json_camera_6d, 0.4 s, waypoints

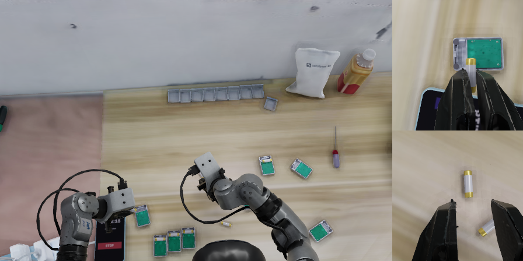R 30 132 1012, -28 -10 96, 86 -48 20, 27. L -176 213 967, 55 23 81, 25 88 -41, 7. Camera 1021, -1 -40 -92
{"right": {"position": [0.030, 0.132, 1.012], "rotation": [-0.437, -0.873, -0.215, 0.856, -0.477, 0.198], "gripper": 0.027}, "left": {"position": [-0.176, 0.213, 0.967], "rotation": [0.801, -0.426, -0.422, 0.249, 0.876, -0.412], "gripper": 0.007}}

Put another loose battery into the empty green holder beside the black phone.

{"right": {"position": [0.026, 0.133, 1.011], "rotation": [-0.446, -0.868, -0.219, 0.849, -0.487, 0.203], "gripper": 0.026}, "left": {"position": [-0.177, 0.209, 0.965], "rotation": [0.794, -0.428, -0.433, 0.259, 0.881, -0.397], "gripper": 0.000}}
